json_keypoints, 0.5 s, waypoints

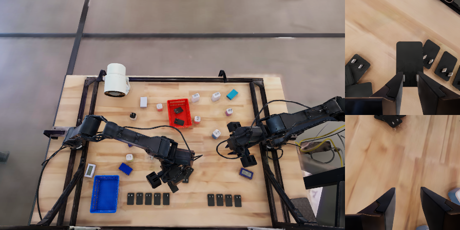R -62 -235 133, -14 49 -86, 97 25 -1, 25. L -184 16 80, -48 -11 -87, -52 83 18, 15. Camera -302 15 1041, 41 -1 -91, 0 -100 1
{"right": {"points": [-45.8, -293.2, 236.9, -84.0, -240.2, 133.7, -40.2, -228.9, 133.2]}, "left": {"points": [-126.2, 29.3, 184.7, -192.7, 30.4, 83.3, -174.7, 1.6, 77.1]}}

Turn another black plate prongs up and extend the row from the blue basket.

{"right": {"points": [-46.3, -293.2, 237.2, -84.2, -239.7, 134.1, -39.7, -228.3, 134.0]}, "left": {"points": [-184.2, -3.6, 138.2, -233.2, 10.9, 28.8, -233.7, -15.3, 28.7]}}
